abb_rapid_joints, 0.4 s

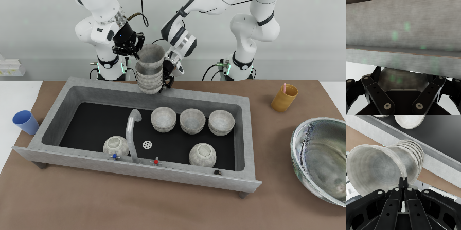R joints 45 -23 -21 -118 12 94 10, 364 -169 337, -19 29 -94, 25 -91 -33, 3. L joints -29 13 -46 -140 135 112 27, 348 -127 135, 87 -48 -10, 48 88 -1, 86. Camera 1046 -44 895, -58 2 -81, 1 100 2
T_ROB_R: MoveAbsJ [45.4,-22.6,-20.7,-117.8,12.2,94.4,10.0], vmax, fine, tool0;
T_ROB_R: g_MoveTo 2.9;
T_ROB_L: MoveAbsJ [-28.7,12.6,-45.5,-140.4,134.8,111.9,27.0], vmax, fine, tool0;
T_ROB_L: g_MoveTo 85.7;

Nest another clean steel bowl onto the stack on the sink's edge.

T_ROB_R: MoveAbsJ [45.1,-25.4,-20.1,-119.4,9.8,94.4,12.5], vmax, fine, tool0;
T_ROB_R: g_MoveTo 0.1;
T_ROB_L: g_MoveTo 81.6;
